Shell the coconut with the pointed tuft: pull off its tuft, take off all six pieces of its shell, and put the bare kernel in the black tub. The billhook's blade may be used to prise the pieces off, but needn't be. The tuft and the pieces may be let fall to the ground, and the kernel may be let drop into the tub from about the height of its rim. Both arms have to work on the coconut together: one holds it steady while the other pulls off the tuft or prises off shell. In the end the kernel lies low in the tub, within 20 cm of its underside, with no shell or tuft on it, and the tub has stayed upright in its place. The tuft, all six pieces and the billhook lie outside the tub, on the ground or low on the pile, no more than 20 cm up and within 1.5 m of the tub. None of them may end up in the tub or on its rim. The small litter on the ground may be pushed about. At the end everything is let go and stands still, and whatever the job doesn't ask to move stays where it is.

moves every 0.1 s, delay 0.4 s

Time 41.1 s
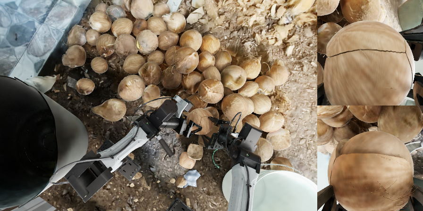C581 R546709264448569550472542414081 L540714262582557494548426453098

L500500500499500499488
L500500500500500499488
L500499500500500500484
L500500500500500500489
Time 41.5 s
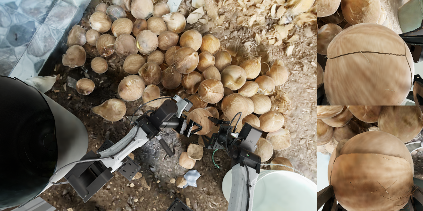C581 R546709264448569550472542414081 L540714262582557495549426454098

L500499500500501500481
R498500500 L500499500500501500483
R498500500 L500499499500501500483
R498500500 L500499499500501500484
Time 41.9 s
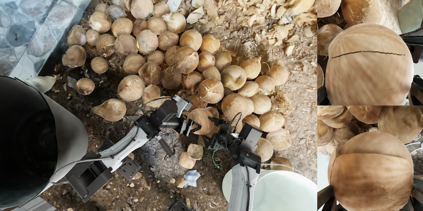C581 R547709264448569550472542414081 L540714263583556496549425455085

R498500500
R498500500
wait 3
L499498499
L497497499
L496496499
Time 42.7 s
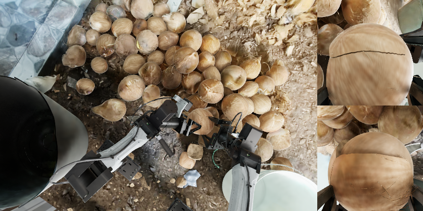C581 R547709264449569550472542414081 L540714263583556496549425455084

L494495498
L495495499
L495496499
R502501500 L497497498503503499490
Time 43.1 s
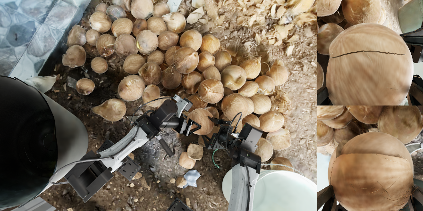C581 R547709264448569550472542414081 L540714262582557495549425455083

R502502499 L497497498506504499490
R503501499 L498498499512508499460
R503502499 L498498498519512499460
R504501499499501498490 L499499498525515500460
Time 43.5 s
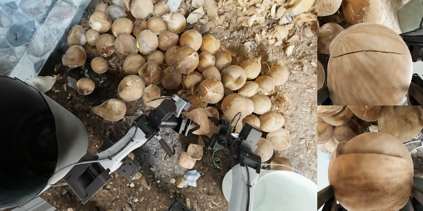C581 R546708264447568550472542414081 L538713263582557495549425455081

R505502498498502497490 L499500497530519500490
R505502498498502497490 L499500496534522499490
R506501498498502497490 L500500493536525499490
R507502496498502497490 L505492494532524496490
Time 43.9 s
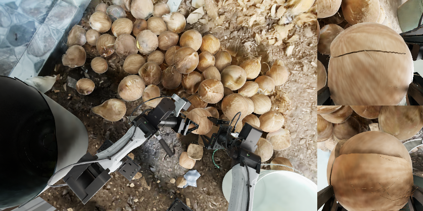C581 R545708264445567551472542414081 L538713263582557495548427451080

R508507493496502496490 L507485499531522493490
R514503487494502496490 L508484501529520493490
R519498482494502496490 L510483501529519493490
R525490479496501494490 L511483502529519493490
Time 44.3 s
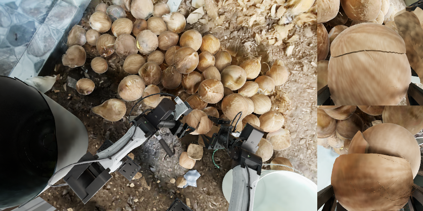C581 R545704264445565553472545415081 L535718262577564496539448424080

R527486478498500493490 L512482503530519493490
R527486478498499493490 L514481505530518492490
R526488479498498493490 L515480506531517492490
R522495484498497492518 L517478507532517491490
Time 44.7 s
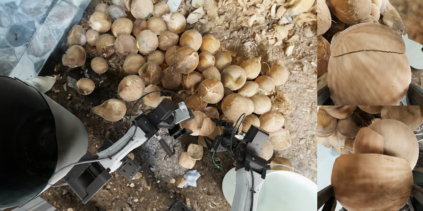C581 R548701262444565552471543415081 L534719261576565497525465410080

R518501489498496492518 L518477508533517491490
R514508492497496493516 L518477508533516491490
R513513494496497494500 L518477508532516491490
R511520496494497495500 L518477509532515491490
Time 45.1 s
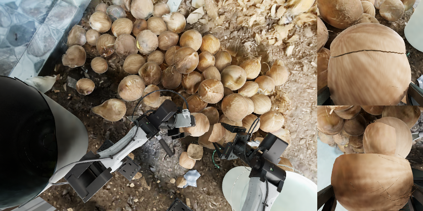C581 R556691256446565554472546416082 L535721261576565499506492400080

R510524498493498495500 L518478509531515492490
R506533503492498496500 L518478508528512492490
R502540508492498497500 L518477508525510492490
R499548512491499497500 L517476508519507491490
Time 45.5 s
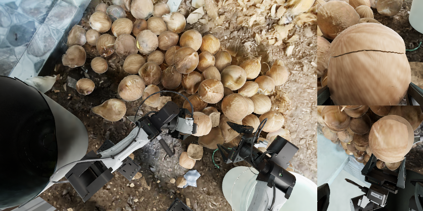C581 R558686255447564556477552418097 L537720262577564504489519402080

R493554512489499498500 L516477508514504492490
R490559508486500500500 L515478508510502492490
R492560505484501500500 L515477507508501492490
R496553499484503500500 L514475508507500491490
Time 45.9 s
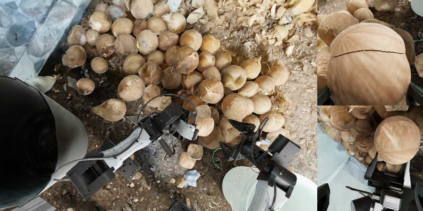C581 R559686258449563558481558420097 L539720263578562508479538410080

R500546494484503500500 L513475507506500491490
R503542492485504499500 L513475507505500491490
R504541492486503499500 L512476506504500492490
R504541492486503499500 L512476506504500492490
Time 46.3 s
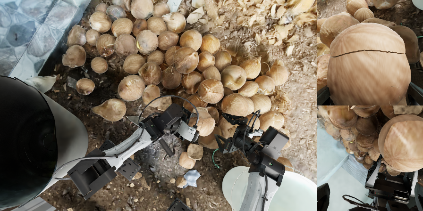C581 R555692264447562557485559421097 L540721264578562510476544413080

R503541491486503499500 L510479505503500493490
R504535493487503498500 L509481504503500494490
R503522495491502497500 L506485503502500495490
R503510497495501497500 L503490501500500497490
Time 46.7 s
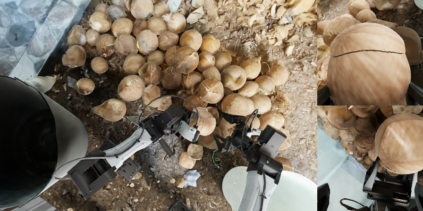C581 R554694264447563556484558420097 L541720265579560511477546414080

R502504497 L501493500
R501502498 L501494500
L500496500
L499497499
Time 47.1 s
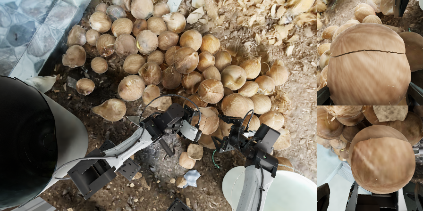C581 R555702263449569551483550415097 L543716266582556512479549415080

L499498499
hold
hold
L499502500
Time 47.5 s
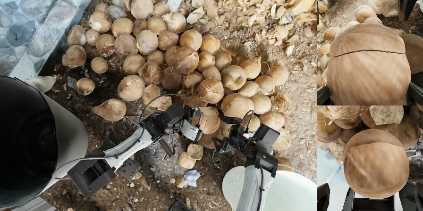C581 R556703262450571550483548414097 L544715266582555512479549415080

hold
hold
R497503502501499501500
R494506504501498502500
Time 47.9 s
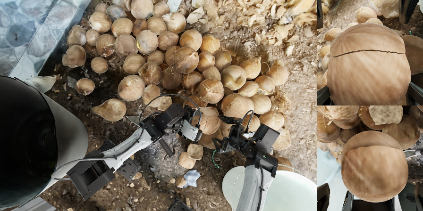C581 R555703262450571550483548414097 L544714266583555512480549415080

R491510505501497503500
R489512506501497503500
R490510506501498503500
R491508506
R494504504
R495502503
R497500502
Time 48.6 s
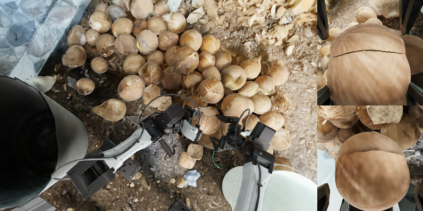C581 R553707263447570548484547413097 L544714266583555512480549415080

R497500502
R497500502
R497500502
R498500501
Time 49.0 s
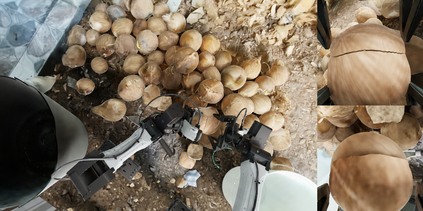C581 R552708264447570548485548414097 L544714266583555512480549415080

hold
R499500501500500500488
R500501500500500500488
R500501500500500500484
R500500500500500500490
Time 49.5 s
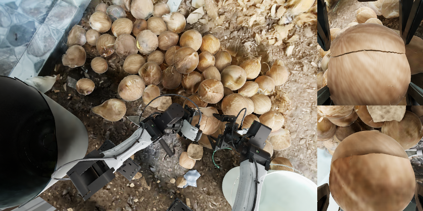C581 R552708265446569548484548414097 L544714266583555512480549415080

R501500500500500500485
R501499500500500500485
R501500500500500500486
hold
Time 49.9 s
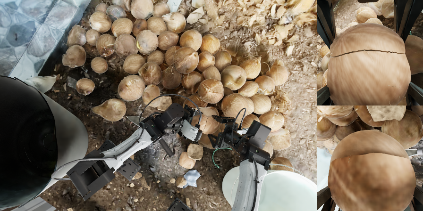C581 R551708265446569548483548414081 L544714266583555512480549415080

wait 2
R501499500501498498490
R501499500503496496490
R501499500507490492490 L499500500
R501499500510485488490
R501499500514480484490 L498499500
R502499500517475480490 L498499499
R502499500520471476490 L498498499
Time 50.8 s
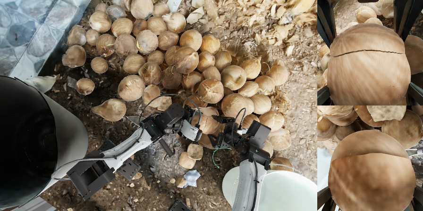C581 R551708265446569548484548414081 L544715266582555512480549415080

R501499500523466472490 L497498499
R501499500526463468490 L496497499
R500500500528459464490 L494498499
R499496498530456461490 L488493498497499498490
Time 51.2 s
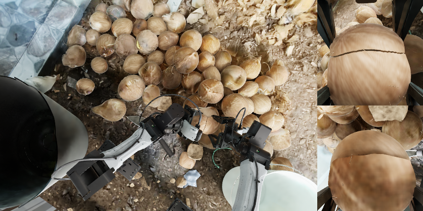C581 R552708265444567549488551415081 L544715266582555512479549416080

R497491496531456462490 L483486500496498496460
R494473495527467476490 L474487498492498495460
R494460494525474483490 L467493495488499496460
R493446490523482488490 L464496491484500495490
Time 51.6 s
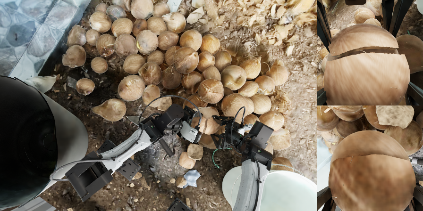C581 R552710263448572546519562424081 L543711264584553511478552417079

R494432488523487491490 L465496489482502493490
R493420487523492495490 L472497487479505492521
R493416485521495498490 L478499486476507491521
R494413486521497500490 L485500485474510490517
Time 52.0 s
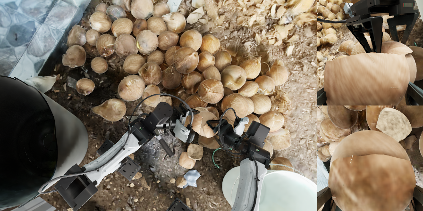C581 R550711259448575541549565442081 L536697265591540511486555417079

R493409487522498501490 L489499485472511490500
R493407488523499501490 L495500484470513493500
R491407486523499502490 L499502485467514496500
R490410485522499502490 L508506485466514499500
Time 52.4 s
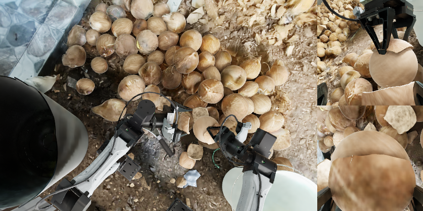C581 R549698251448574543552567448081 L530687263597524501489550414098

R489413485521499502490 L515508486465514502500
R489419486521499501490 L522510486464513506500
R488424486520499501490 L526511486464512509500
R488432487519498500490 L526509490469508509500
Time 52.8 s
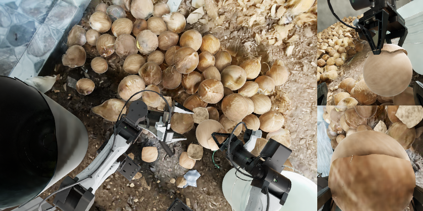C581 R549681246447569549549572451081 L530675257598504482483546413098

R488438488519498500490 L525505494474505509500
R489448492518498499490 L519506503479501508500
R489455493516497499490 L514509509484497507500
R488459494515497499490 L511513513486495507500
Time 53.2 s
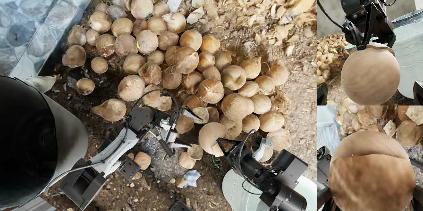C581 R549668242446565553545576453081 L536671248593496463466531411098

R489461495515497499490 L510514513488494506500
R490463496515497499490 L510514513490494506500
R490463496515497499490 L510514513490494505500
R490466496514497499490 L507511511492495504500
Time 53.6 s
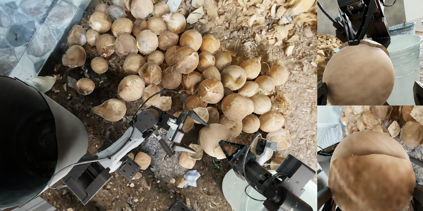C581 R548664241446564555545577454081 L539669245591494458461523411098

R490475497510497500490 L505508507495496503500
R494487499506498501490 L502504503497498502500
R498498501 L500503501
R501504502 L499502500
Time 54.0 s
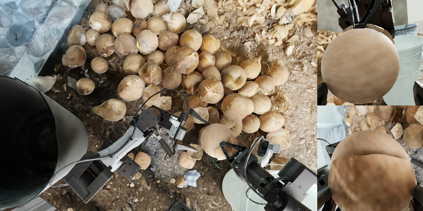C581 R547658240447560560547579461081 L541671247592495462463515408098

R502505502 L499502499
R502505501 L499502499
R502505501 L499502499
R502505501 L499502499
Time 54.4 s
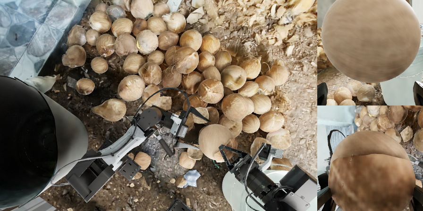C581 R545653240445556562547582467081 L541672248593495464465513407098

R501505501 L499502499
R501505501 L499502499
R501505501 L499502499
R501504500 L499502499
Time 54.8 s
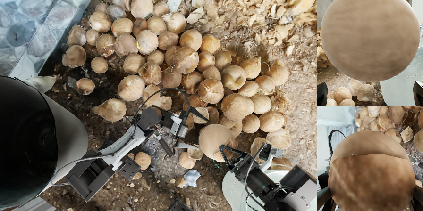C581 R546653240446556563547582468081 L541672249593495464465512407098

R501503500
R501502501
R501502501
R501502501
R501502500
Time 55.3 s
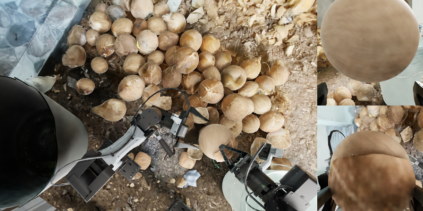C581 R546654240445556562547582467081 L541672248593495464464512407098

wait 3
L506499497
L512497493
L519495491500500501500
L523490493
L524484495504498497500
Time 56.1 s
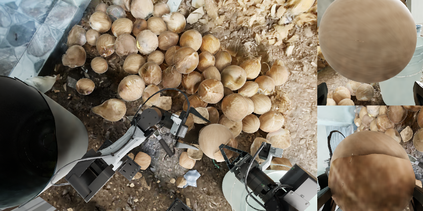C581 R546654240445556562547582467081 L541673248593496463464511408098

L525484496504498496500
L523487499503497497500
L521489500503497497500
L516487502503496497500
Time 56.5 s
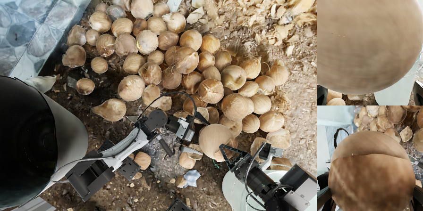C581 R546654240445556562547582467081 L546674243592499460460506409098

L513485503503497497500
L509479504503497497500
L507474504503497496500
L503468502503498495500
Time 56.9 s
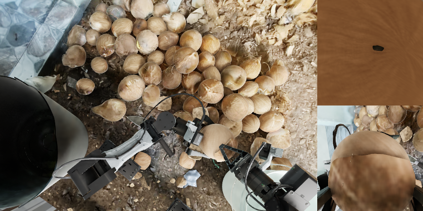C581 R546655240445556562547582467081 L552673240591499460460507409098

L499463499504498494500
L493454497504498494500
L488447497504498494500
L484436494505499492500
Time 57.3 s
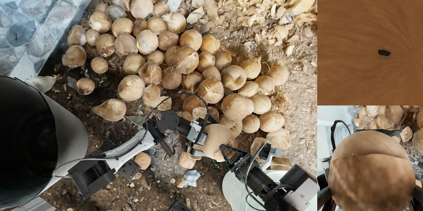C581 R546655240445556562547582467081 L554672241592501461461505408098

R501502501 L480423492506500490500
R503504501499500496490 L479415490507501488488
R505507500498500494490 L477407489507501485488
R507510500497501492490 L475406492507502484489
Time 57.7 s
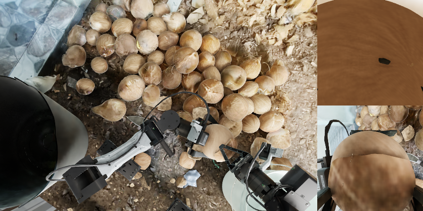C581 R545654240444554562544583467081 L552669241593505462462501407099

R509516501496501491490 L472406495505503484490
R512521501494501489490 L467408500505503484490
R514526500493502487490 L462412504504502485490
R517531500491503484490 L459418507503501486490
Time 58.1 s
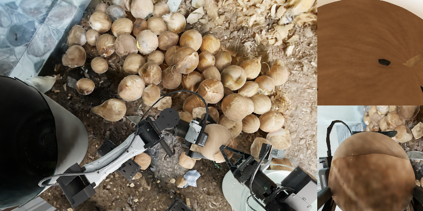C581 R544649240440548564538588470081 L549664241593509464464500407099

R520536500489504482490 L458424509503500487490
R526540499488506479490 L459432516502497489490
R532544499487508477490 L460440522501493491490
R538549499485511474490 L464445535500485493490
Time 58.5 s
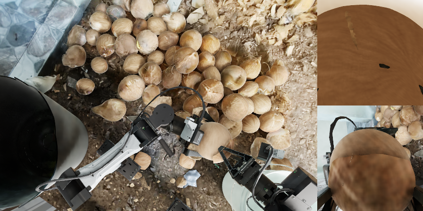C581 R539643240432537564530593478081 L544657243592506460460504408098

R542553499483513473490 L500500500500500500492
R540549499484512475490 L500500500500500500493
R537546499483512479490 L503492497502498498500
R528536499486509485490 L499480495506499494500
